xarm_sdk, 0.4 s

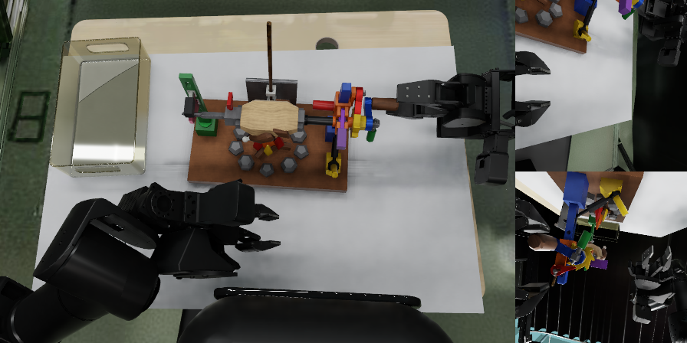R 449 -165 164, 4 100 4, -18 -3 98, 62. L 250 34 119, 0 -72 -69, -100 0 0, 33. Camera 137 8 821, 29 6 -96, 1 -100 -6
right.set_servo_cartesian([448.7, -165.3, 164.1, 87.6, 10.5, 177.4])
right.set_gripper_position(500)
left.set_servo_cartesian([249.8, 34.3, 118.8, -179.9, -46.1, -90.0])
left.set_gripper_position(269)

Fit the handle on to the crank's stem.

right.set_servo_cartesian([446.8, -204.6, 162.9, 87.9, 10.4, 177.1])
right.set_gripper_position(501)
left.set_servo_cartesian([250.0, 34.5, 118.9, -179.8, -46.1, -90.1])
left.set_gripper_position(275)
